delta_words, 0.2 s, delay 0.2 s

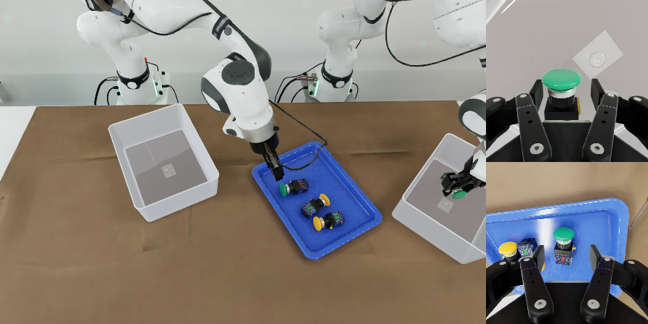R 103 759 500, 31 95 -7, -30 16 94, 59. L 664 852 490, 0 100 0, -99 0 -11, 57. Camera 874, 2 82 57, 100 -2 0

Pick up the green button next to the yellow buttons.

R right 18 down 10 away 3 cw 1 tipleft 3 open 1 L right 1 up 9 tipaway 0 open 1
